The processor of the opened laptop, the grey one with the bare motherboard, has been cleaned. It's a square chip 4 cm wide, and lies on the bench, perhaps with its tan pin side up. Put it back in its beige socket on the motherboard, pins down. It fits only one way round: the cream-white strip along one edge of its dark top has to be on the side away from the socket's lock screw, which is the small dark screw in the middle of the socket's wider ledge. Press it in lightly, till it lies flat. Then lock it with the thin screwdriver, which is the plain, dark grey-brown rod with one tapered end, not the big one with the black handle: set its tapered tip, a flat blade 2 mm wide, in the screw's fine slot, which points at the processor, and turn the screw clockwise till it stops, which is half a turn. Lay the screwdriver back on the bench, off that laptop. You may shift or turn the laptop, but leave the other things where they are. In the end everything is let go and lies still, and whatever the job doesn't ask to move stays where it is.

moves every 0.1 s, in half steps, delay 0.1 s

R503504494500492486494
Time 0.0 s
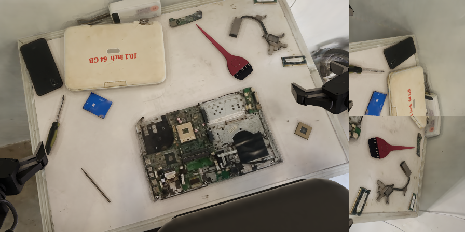C575 R580660322458558570587503549107e602652209 L418657282497557582600505500107e457653174

R506508487501482474494
R505510483501476470490
R505512481499476469493
R506514479499476469490
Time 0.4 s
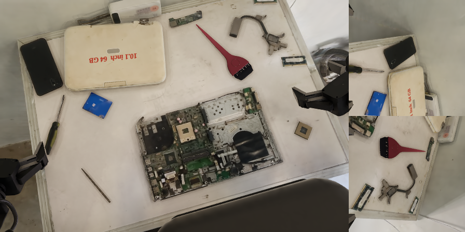C575 R582662319461566565578486561097e613647208 L418657282497557582600505500107e457653174

R506512479499476469494
R508512477497474469491e573452503
R506510479497474469493e572448507
R508512477497474471490
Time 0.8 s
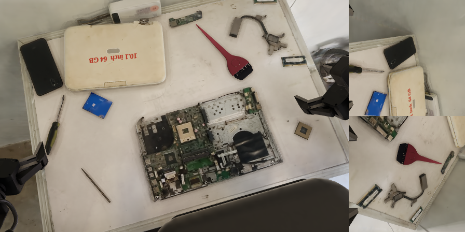C575 R584664316466574558562471573086e626638208 L418657282497557582600505500107e457653174

R506512477499472473493
R508512477497472473490
R510512477497472473493
R510510479497470473490
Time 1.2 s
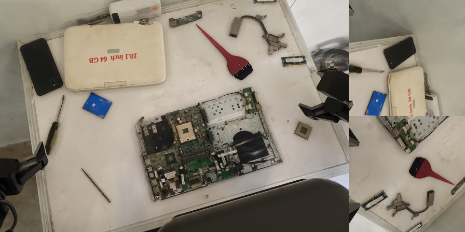C575 R585665311470581551539462584075e637628211 L418657282497557582600505500107e457653174

R510512477494472475493
R512512480496472475490
R512512480496470475493
R512512478494470477491
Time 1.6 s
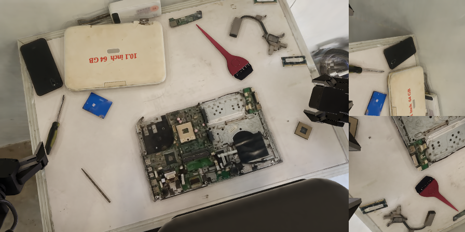C575 R586667307475587543513459590064e645618214 L418657282497557582600505500107e457653174

R512512480494470479494
R511512482494470479490
R511512482494468479493
R509510481494468479495
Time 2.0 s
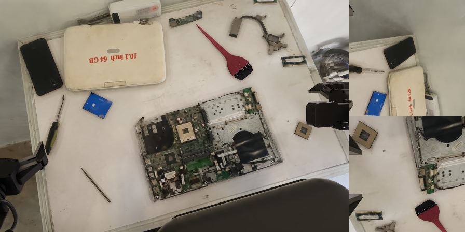C575 R588669303479592534486463592053e649610218 L418657282497557582600505500107e457653174

R511512482491468480500
R511512484491468480500e509478520
R512512488493468481500e509480520
R508510489493468484500
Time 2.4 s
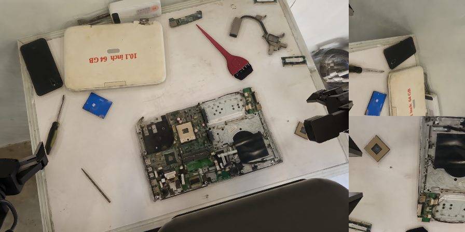C575 R589672300485596524460472587052e652604223 L418657282497557582600505500107e457653174

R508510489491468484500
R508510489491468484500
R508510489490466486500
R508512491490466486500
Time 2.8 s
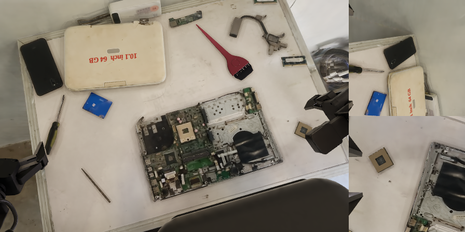C575 R591674297491598515437483576052e653600229 L418657282497557582600505500107e457653174

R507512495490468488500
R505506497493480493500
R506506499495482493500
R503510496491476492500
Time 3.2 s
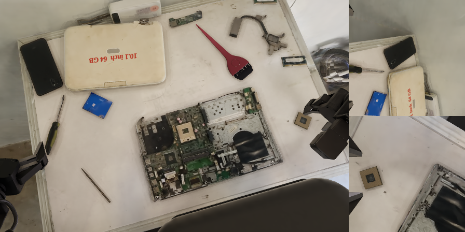C575 R591675296495600508423491564052e654596236 L418657282497557582600505500107e457653174

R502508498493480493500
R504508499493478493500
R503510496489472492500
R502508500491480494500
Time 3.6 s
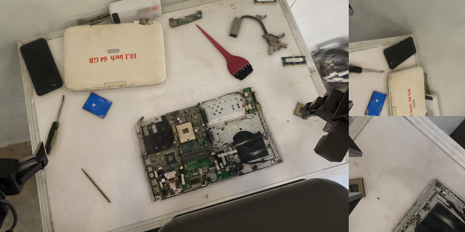C575 R592677295499600501413499549052e653593242 L418657282497557582600505500107e457653174

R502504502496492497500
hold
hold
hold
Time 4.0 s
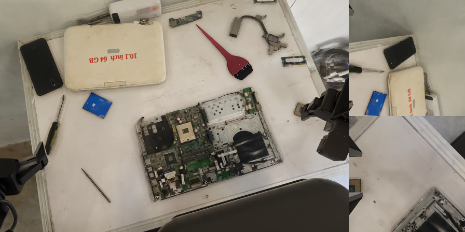C575 R592678295500600500411501546052e652590248 L418657282497557582600505500107e457653174

R497506518
R493510529500498500500
R496510532
R497510526500496498500
R498508520
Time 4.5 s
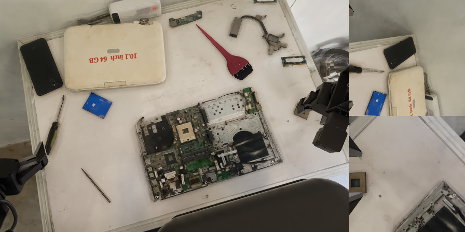C575 R591680301500600500411500545052e650587254 L418657282497557582600505500107e457653174

R498506514
R498506512
R498506510
R499506508
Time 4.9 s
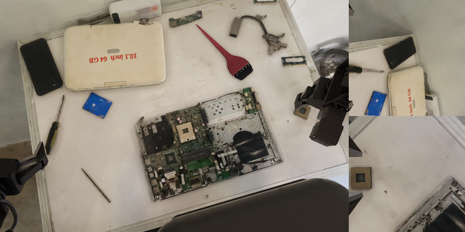C575 R590681304501600500410500544052e648585259 L418657282497557582600505500107e457653174

R499506508500498500500
R500504510
R501504506
hold
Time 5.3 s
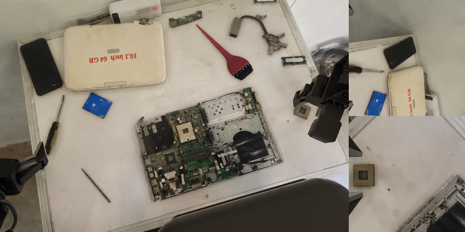C575 R590681306501600500410500543052e647583261 L418657282497557582600505500107e457653174

hold
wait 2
R500510500
R500518500
R500520498
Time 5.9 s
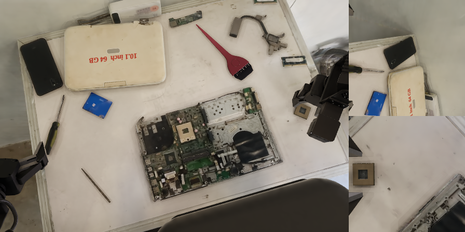C575 R590683306500600500410500543052e647583262 L418657282497557582600505500107e457653174

R502512498
R502510498
R500510500
R500512500
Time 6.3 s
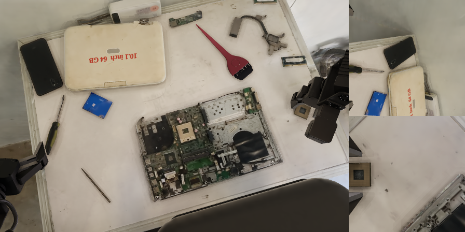C575 R590686306500600500410500543052e646583264 L418657282497557582600505500107e457653174

R502512500
R502512498
R502510500
R502504500
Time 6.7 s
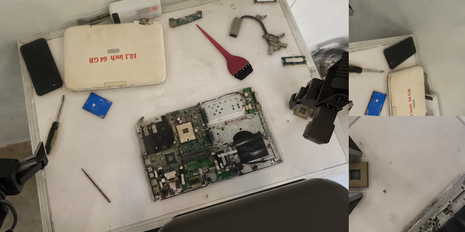C575 R590688306500600500410500543052e645583265 L418657282497557582600505500107e457653174

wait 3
R500500498
R498500498
R498500498500500500494
R498500498500500500494
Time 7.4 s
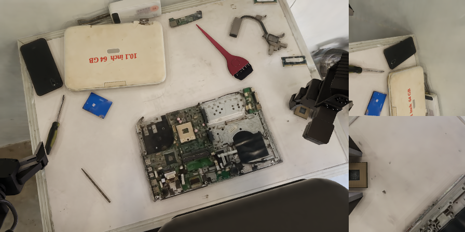C575 R590688306500600500410500543050e645583265 L418657282497557582600505500107e457653174

R500500498500500500488
R500500498500500500488
R500500500500500500488
R498500500500500500488
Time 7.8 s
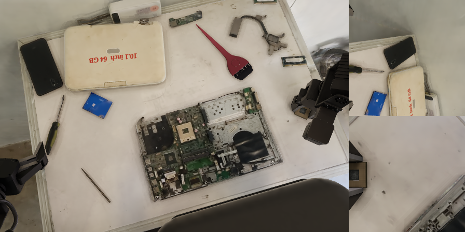C575 R590688305500600500410500543037e645583265 L418657282497557582600505500107e457653174

R500500500500500500488
R500500500500500500494
R500500500500500500494
R500500500500500500494
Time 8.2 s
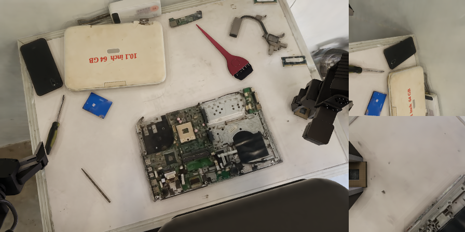C575 R590688305501600500410500543037e645583265 L418657282497557582600505500107e458653174

R500500500500500500504
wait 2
R492480499495498507500 L530496503504506489490
R484462497489496516500 L562494507508512479490
R486462510493498515500 L554494508507510481492
R482470509493500515500 L556494506507510481487
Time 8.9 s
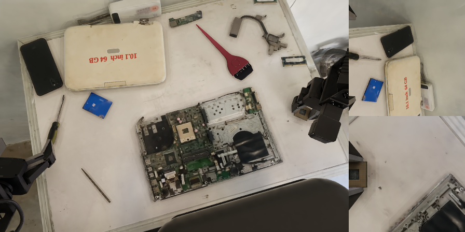C575 R588683304493600494409496541037e646582264 L426656283507554584600495494097e461653174

R475472502488498520500 L568490508508512479489e514498490
R477476504488496520500 L564492507507512481492e506496487
R474478508491496519500 L559494502505512483487
R467476504488496520500 L566494504505512481489
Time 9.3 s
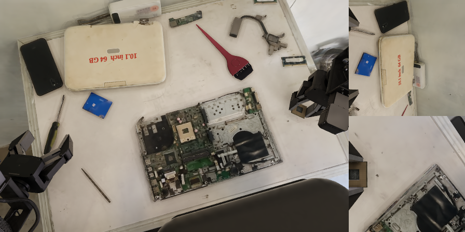C575 R582678304479596485409486540037e645581265 L439654285522547585597482485084e464654174

R467478500489496518500 L568492506504512478492
R463480502489498518500 L568492504504512478488e507498495
R456480498488498522500 L570490506506514479489e504496491
R460482499488496520500 L562496503503514482492
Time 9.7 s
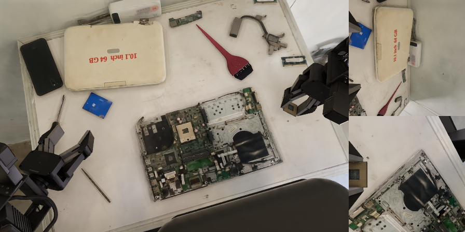C575 R573673303464590476412476540037e642580271 L454652286537539584591468475068e468654174

R458484499489496518500 L566496506504514480487
R450482497488496520500 L574492507504514476489
R452484495488496520500 L564492507504512480492e497498495
R448484497488496520500 L564492507502514480494e485498495
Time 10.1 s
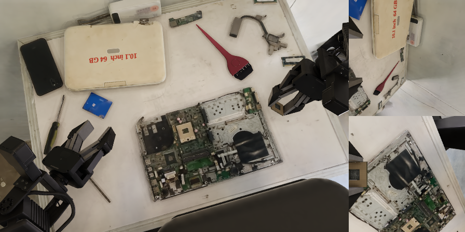C575 R564669302452581467415466540037e636579277 L468650288550530581582455465056e470654174

R438482495486496524500 L564498503502518480495
R450486497489496518500 L554496506501514482500
R450488495491496519500 L552494507502514480500
R436482495488498524500 L557492508502518478500e482502509
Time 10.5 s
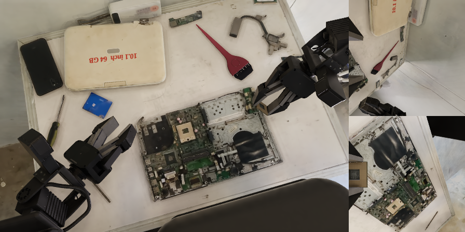C575 R553665302441570459420456541037e630581284 L479650289562522575571445457052e469654174

R446486494488498520500 L547494508501514482500e471500503
R446488494489498518500 L535500508501514484500
R436482497488498524500 L541498509502518480500
R442486496490496521500 L535496508501516482500
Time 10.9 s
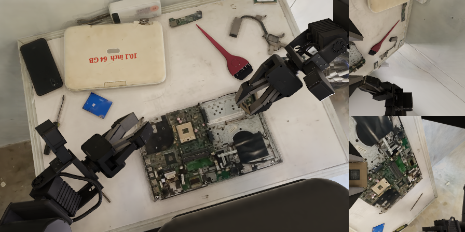C575 R540660301431555453427447544037e623586289 L489649290573511567557436448051e465655177

R444488494490498521500 L529496509501516484500e458502517
R436482495488498524500 L527496511502518480500e446500519
R444486494488498520500 L517504509499516486500
R442488494490498521500 L509502506499508494500
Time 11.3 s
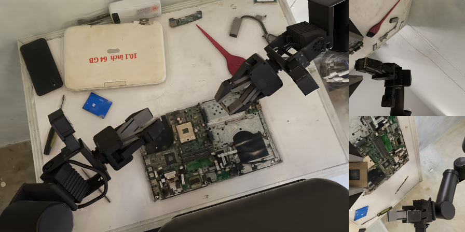C575 R528657300425540448435440547037e614592294 L494648292581500558542430442051e459655180

R436482495488498524500
R444484494490498521500 Le463492491
R448488495490500521500 Le455490488
R448484497490500523500 L499510496
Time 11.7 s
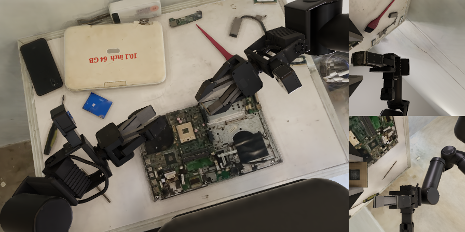C575 R517653299420524445445434551037e605600296 L494648292582500558541430442051e456655181

R450486495491498519500
R470492497494500511500
R476494498494500509500e485532493 Le463490493
R478490500494500511500e483536491 Le459488493
